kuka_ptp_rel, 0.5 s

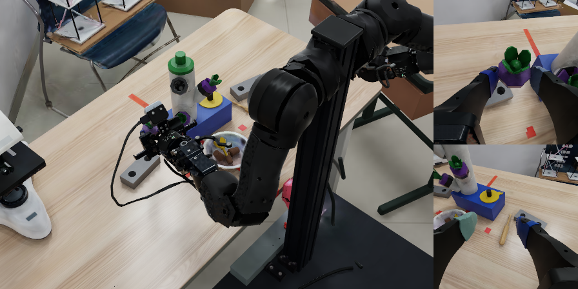R joints -58 42 10 115 31 7 25, 210 -196 210, 89 35 -30, 36 -93 -1, 49. L joints -3 -29 22 87 -33 5 6, 365 148 147, 89 -25 -38, -23 -97 10, 37. Camera -372 735 1126, 45 -50 -74, -74 -67 0

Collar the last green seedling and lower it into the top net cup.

R: GRIP(49.6)
L: PTP_REL {A1 9.82, A2 -1.45, A3 -4.36, A4 15.64, A5 -5.89, A6 -5.33, A7 -9.73}
L: GRIP(0.0)
